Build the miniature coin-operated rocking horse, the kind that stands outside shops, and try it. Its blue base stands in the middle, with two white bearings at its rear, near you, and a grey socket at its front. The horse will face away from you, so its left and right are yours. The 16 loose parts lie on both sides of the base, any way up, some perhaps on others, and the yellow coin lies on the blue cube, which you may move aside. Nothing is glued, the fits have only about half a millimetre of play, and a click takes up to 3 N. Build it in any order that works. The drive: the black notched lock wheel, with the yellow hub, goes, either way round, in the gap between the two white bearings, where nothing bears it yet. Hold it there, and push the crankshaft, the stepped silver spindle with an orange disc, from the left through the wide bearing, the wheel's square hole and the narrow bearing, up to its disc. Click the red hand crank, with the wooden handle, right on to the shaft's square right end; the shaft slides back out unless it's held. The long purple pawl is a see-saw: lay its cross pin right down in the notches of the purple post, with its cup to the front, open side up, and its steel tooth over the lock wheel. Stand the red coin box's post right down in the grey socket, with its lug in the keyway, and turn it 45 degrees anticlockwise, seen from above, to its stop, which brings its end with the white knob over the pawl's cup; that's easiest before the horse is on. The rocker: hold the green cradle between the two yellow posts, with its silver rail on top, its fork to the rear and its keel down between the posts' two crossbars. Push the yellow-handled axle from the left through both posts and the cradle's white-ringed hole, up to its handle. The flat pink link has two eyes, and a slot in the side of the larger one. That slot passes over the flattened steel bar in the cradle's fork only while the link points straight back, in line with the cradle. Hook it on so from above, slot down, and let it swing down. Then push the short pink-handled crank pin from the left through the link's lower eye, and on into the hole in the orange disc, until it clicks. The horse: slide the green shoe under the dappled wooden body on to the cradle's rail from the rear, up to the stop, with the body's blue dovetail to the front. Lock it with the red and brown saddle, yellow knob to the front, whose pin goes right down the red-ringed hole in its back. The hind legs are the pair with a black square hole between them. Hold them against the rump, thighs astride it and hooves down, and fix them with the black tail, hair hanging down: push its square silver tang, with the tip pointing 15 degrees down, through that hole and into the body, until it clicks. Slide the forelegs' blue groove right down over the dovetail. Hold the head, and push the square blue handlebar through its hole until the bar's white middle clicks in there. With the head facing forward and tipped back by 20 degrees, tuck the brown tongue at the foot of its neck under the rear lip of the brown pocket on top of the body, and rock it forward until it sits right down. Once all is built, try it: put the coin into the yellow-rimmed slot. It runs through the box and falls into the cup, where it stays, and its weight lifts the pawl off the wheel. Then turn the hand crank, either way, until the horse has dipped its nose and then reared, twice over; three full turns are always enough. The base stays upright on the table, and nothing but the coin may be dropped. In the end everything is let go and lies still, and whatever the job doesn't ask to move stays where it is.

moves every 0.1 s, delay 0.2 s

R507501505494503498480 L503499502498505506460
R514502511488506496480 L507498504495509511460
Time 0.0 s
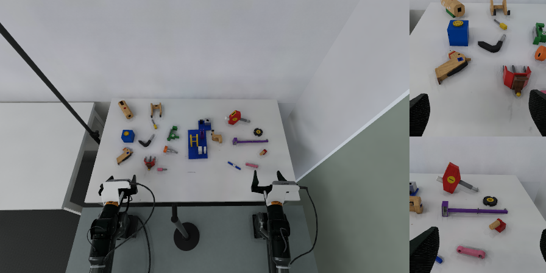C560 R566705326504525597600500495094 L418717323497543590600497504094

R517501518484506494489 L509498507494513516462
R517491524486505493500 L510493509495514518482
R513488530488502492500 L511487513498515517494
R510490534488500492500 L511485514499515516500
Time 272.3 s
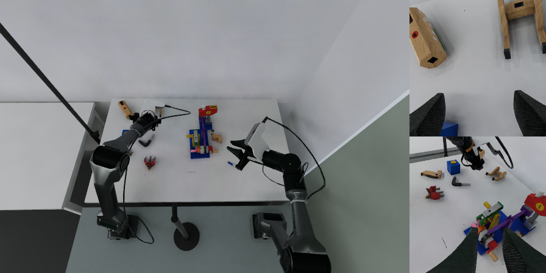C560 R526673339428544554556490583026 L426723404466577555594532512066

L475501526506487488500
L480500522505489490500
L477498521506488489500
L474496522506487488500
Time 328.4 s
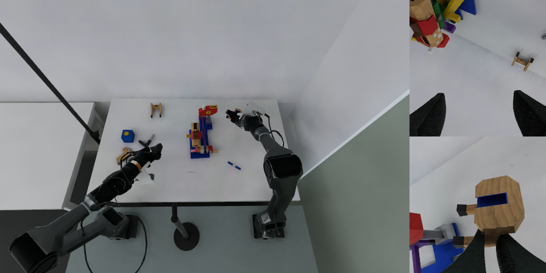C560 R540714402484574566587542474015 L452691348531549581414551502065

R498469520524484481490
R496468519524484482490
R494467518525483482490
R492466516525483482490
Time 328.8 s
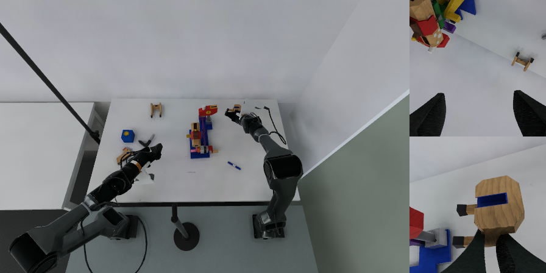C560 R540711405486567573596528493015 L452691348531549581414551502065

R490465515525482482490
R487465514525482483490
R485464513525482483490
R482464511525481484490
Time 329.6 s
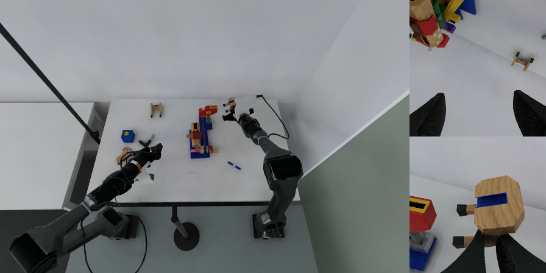C560 R536705409480550584595490529015 L452691348531549581414551502065

R473466502524479486490
R472466500525479487490
R471467499525479487490
R470467497524479488490
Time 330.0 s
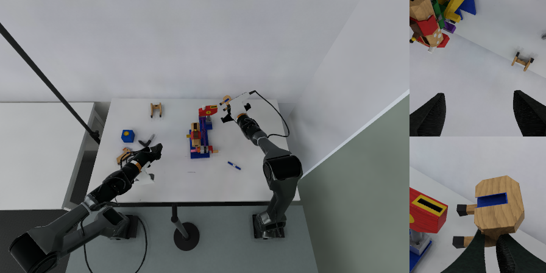C560 R532702409472542586585468543015 L452691348531549581414551502065

R469468496524479488490
R468471494524479488490
R467472492524479489490
R467475490523479489490
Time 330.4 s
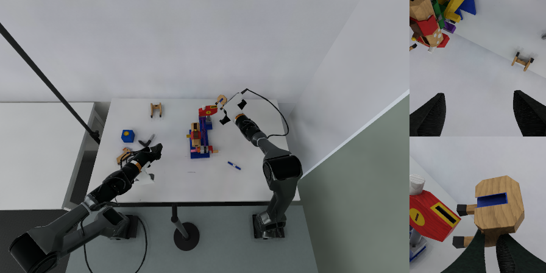C560 R526698408463533587569448550015 L452691348531549581414551502065

R466477489523479490490
R466479488522478490490
R466480486522478491490
R466482485522478491490
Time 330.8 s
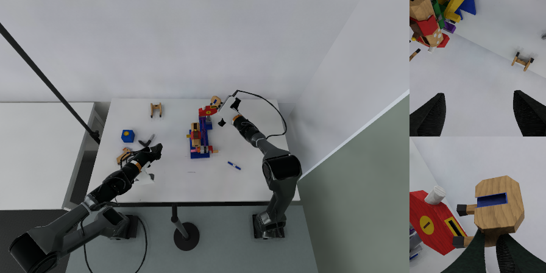C560 R520696406452526584550430550015 L452691348531549581414551502065

R466482484523478492490
R466485483522478492490
R466486482522478493490
R467488482522478494490
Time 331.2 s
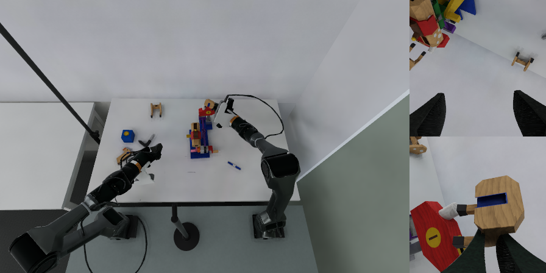C560 R513696403441520578530416545015 L452691348531549581414551502065

R467488482522478494490
R468489481523478495490
R468489479523478496490
R476486483518483500490
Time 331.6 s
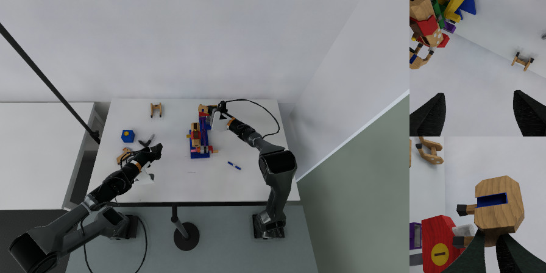C560 R506699400429517569510406533015 L452691348531549581414551502065

R479488484515485502490
R482489485513487503490
R482490485513487503490
R483490485512487504490
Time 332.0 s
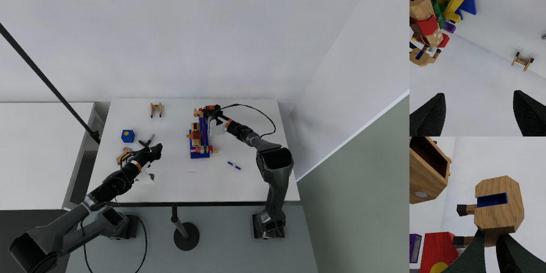C560 R501701397422514561500402522015 L452691348531549581414551502065

R486486487510489505490
R489486490508491506490
R491487491506493507490
R492488492505494507490
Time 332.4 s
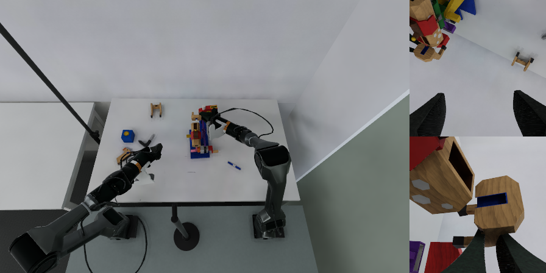C560 R499704396419513557495401515015 L452691348531549581414551502065

R492489492505494507490
R493488492504494508490
R493485492504494508490
R493482492504495509490
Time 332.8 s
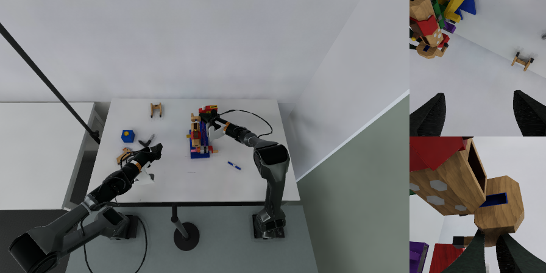C560 R498706396418513556494401514015 L452691348531549581414551502065

R494481493504495509490
R494481493504495509490
R494481492504495508490
R495482493503496507490
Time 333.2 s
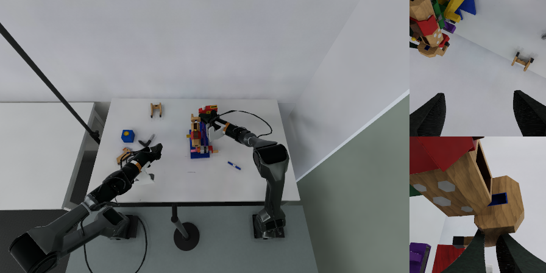C560 R498706396418512556495401514015 L452691348531549581414551502065

R496486495502497506490
R497489496502498505490
R499492498501498503490
R499496499
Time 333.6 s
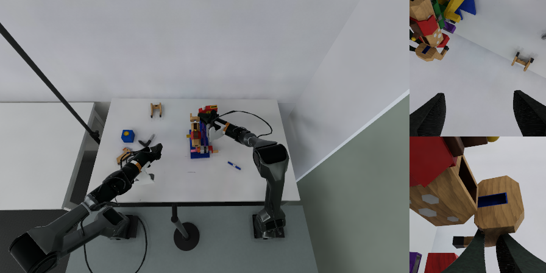C560 R497703394416506554500401511015 L452691348531549581414551502065

hold
hold
hold
R501502500
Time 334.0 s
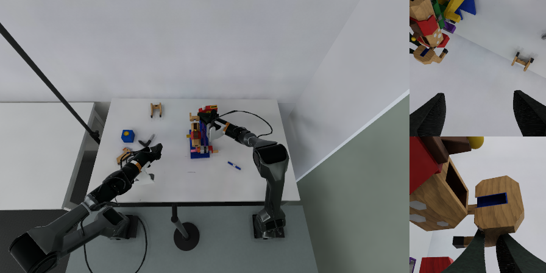C560 R496702394415505553501401511015 L452691348531549581414551502065

R502505499
R502507500
R503509501
R503511502
R503513502
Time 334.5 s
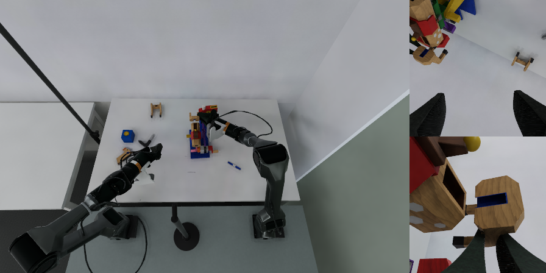C560 R496702394415504552502401510015 L452691348531549581414551502065

R502510502
R502508501
R502506501
R502505501
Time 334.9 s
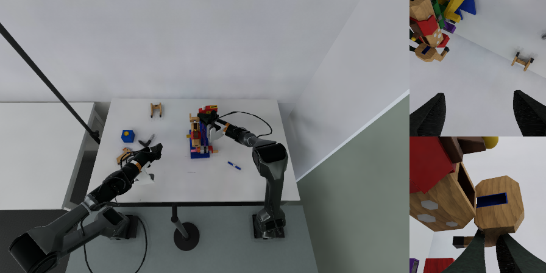C560 R496704394415505552501401511015 L452691348531549581414551502065

R502505502
R502505502
R502505501
R502503501
R502501501
R501501500
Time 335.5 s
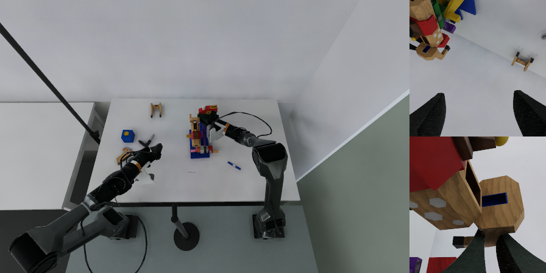C560 R497705394415505552501401510015 L452691348531549581414551502065

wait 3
R500501500
R499502500
R499502500
R499503500
R499503499
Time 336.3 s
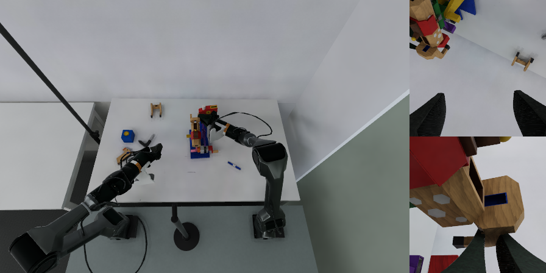C560 R497706395415505553501401511015 L452691348531549581414551502065

R499504498
R499503498
R499501499
hold
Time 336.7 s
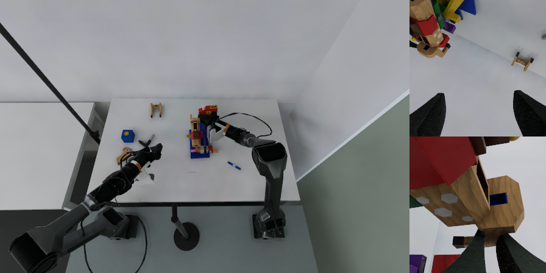C560 R497707394415505553501401511015 L452691348531549581414551502065

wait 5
R499503500
R499506501
R499506501
R500506502
R500506502
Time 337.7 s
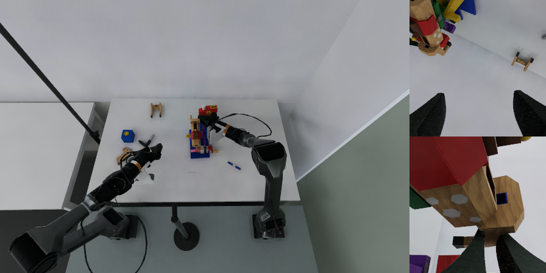C560 R497708394415506553501401512015 L452691348531549581414551502065

R499506502
R499506502
R499506502
R499505502
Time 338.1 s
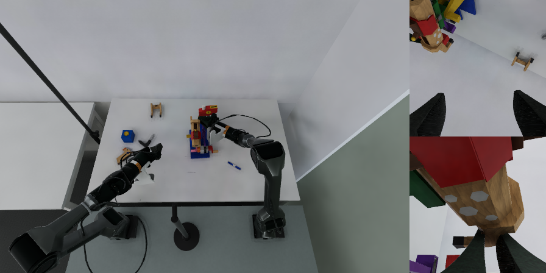C560 R497711395415506553501401512015 L452691348531549581414551502065

R499502502
hold
hold
hold
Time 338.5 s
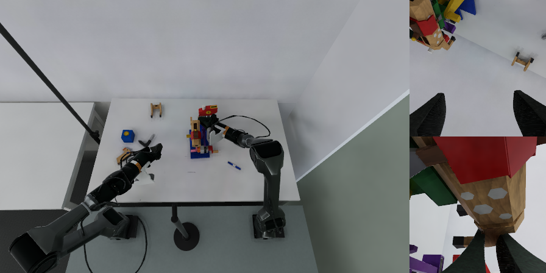C560 R497712395415506553501401512015 L452691348531549581414551502065

R500499500501500500514
R500499500501500500508
R500499500501500500505
hold
R500498500
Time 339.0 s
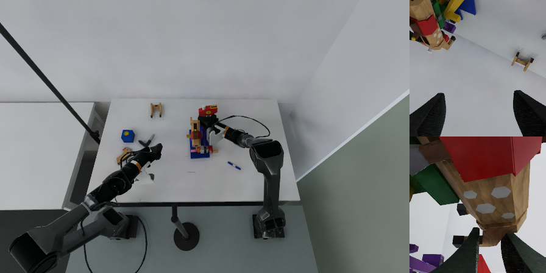C560 R497713395415506553500401511023 L452691348531549581414551502065

R500498500
R500498500
R500498500
R500498499
R500498499
R500498499
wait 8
R510500499 L498501507496494495517
R519501498500500500500 L497502514493489491517
R527500497 L496505519490485487509
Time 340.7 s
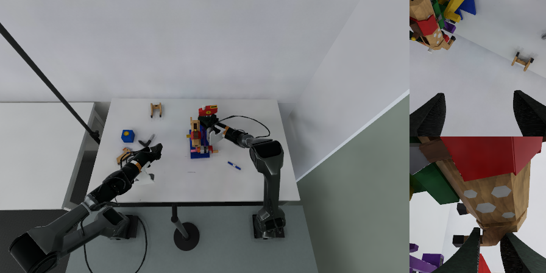C560 R497713395416506553500401511022 L452691348531549581414552501073

R529498495 L495508521489483485500
R531499495500499500500 L495510521489482485500
R532501494499499499500 L495510521490481485500
R535503495497501497500 L494509520491482486500
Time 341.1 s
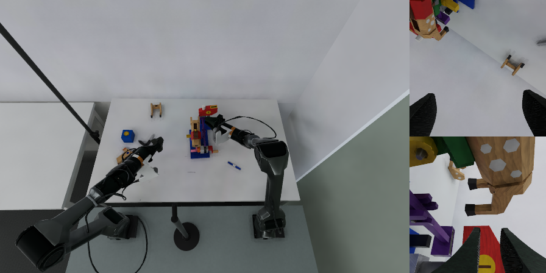C560 R508715396418510556497401514022 L451692355524554581424562482082

R537507496495503494500 L493508518492484487500
R533509497494503494500 L494506515494487490500
R536516498491506491500 L494507515494486489500
R541523500489508488500 L494507516494484487500
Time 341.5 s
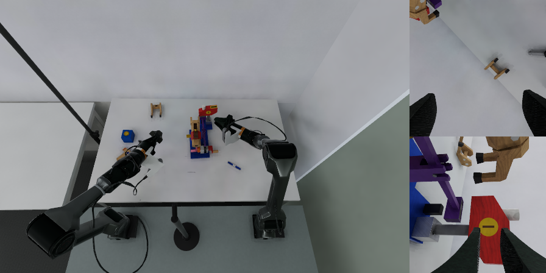C560 R520715395420514559494401516022 L449695361517558580437569463082

R534524501490508488500 L494506513495487489500
R533526502490509488500 L494506514495486489500
R532526501490509489500 L493506517495485488500
R530525501490509489500 L493507520494482485500
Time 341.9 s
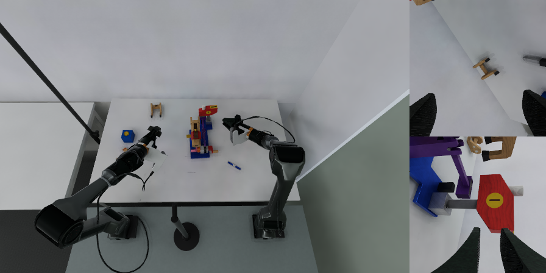C560 R529716394425523562489403522022 L448697366512561579451573451082

R526524501491508490500 L492507521494481484500
R518521501493506492500 L493507520495480483500
R513520501494504494500 L493506520495480483500
R511518501495504495500 L493506520496480483500
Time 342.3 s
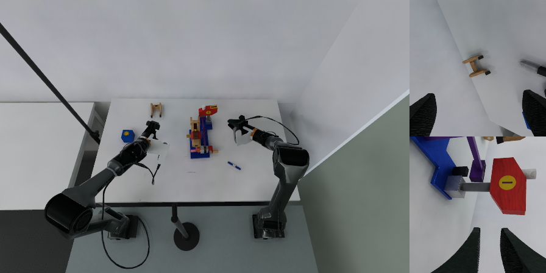C560 R535718394429530564484405527022 L447700373506565576473575439082

R510518501495503495500 L493505521497481483500
R509518501495503495500 L493505521497481483500
R509517502495503495500 L494503521498481483500
R508515502495503496500 L494502521498480482500
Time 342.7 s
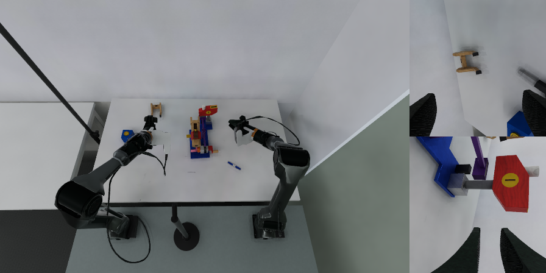C560 R536718394430531564484405527022 L445704380501568574499574432082

R505512501496502497500 L494502521499480482500
R503508501498501499500 L494502521499480482500
R501505501 L494501521499481482500
R500502500 L494500521500481482500
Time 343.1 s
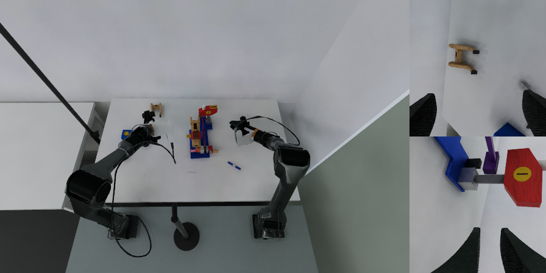C560 R538721394432535565481407531022 L444708388497570571527569433082

L494499521500481482500
L495498521501481482500
L495497522502481482500
L495497522502481482500
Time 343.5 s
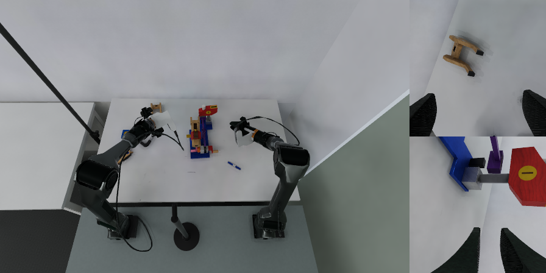C560 R538722394432536564481407532022 L443712395495573568551561439082

L494496522502481482500
L494494522503481482500
L495493522503481482500
L495492523504482482500
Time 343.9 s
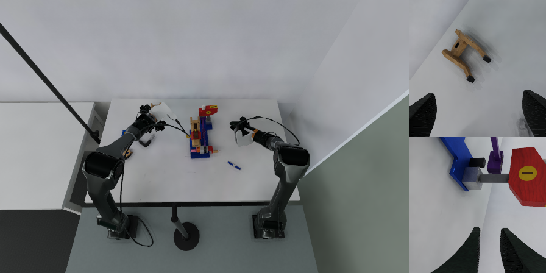C560 R538722394432536564481407532022 L442716403493575566573549452082

L495491523504482481500
L495490523505482481500
L495488523505482481500
L495488524506482481500
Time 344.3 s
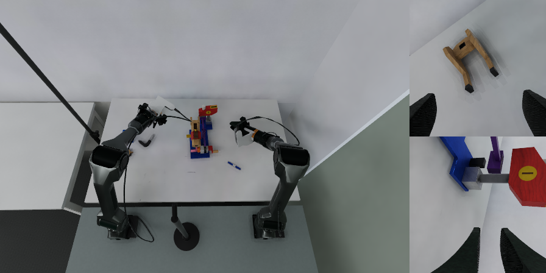C560 R538722394432536564481407532022 L440720411492576564589535469082

L495487524506482481500
L494488524506482481500
L494487524506483482500
L496482517506488487500
